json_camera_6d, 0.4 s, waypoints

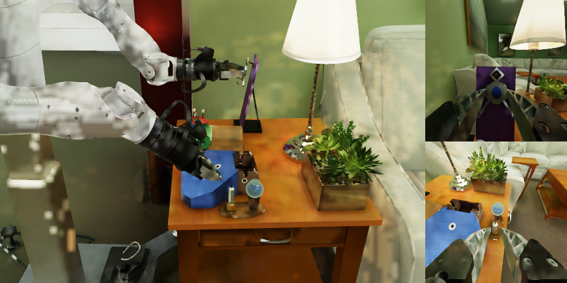R 4 85 999, 71 50 49, 24 47 -85, 28. L 98 -241 1394, 100 2 -1, -2 47 -88, 39. Camera 681, 0 -87 -49
{"right": {"position": [0.004, 0.085, 0.999], "rotation": [0.657, -0.722, -0.215, 0.244, 0.474, -0.846], "gripper": 0.028}, "left": {"position": [0.098, -0.241, 1.394], "rotation": [0.012, -0.880, -0.474, -0.021, 0.474, -0.880], "gripper": 0.039}}

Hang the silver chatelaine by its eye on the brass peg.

{"right": {"position": [0.004, 0.085, 0.999], "rotation": [0.657, -0.723, -0.215, 0.243, 0.473, -0.847], "gripper": 0.028}, "left": {"position": [0.116, -0.235, 1.398], "rotation": [0.012, -0.880, -0.476, -0.017, 0.475, -0.880], "gripper": 0.029}}
